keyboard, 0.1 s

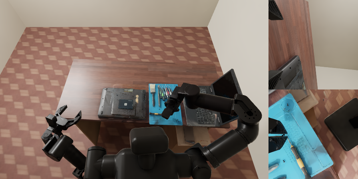R 228 1050 452, 0 100 0, -83 0 55, 4. L -398 976 465, 35 25 90, 93 1 -37, 103. Camera 1098, -1 85 52, 100 1 0

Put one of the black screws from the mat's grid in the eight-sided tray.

R> d13 s6 e2 x4
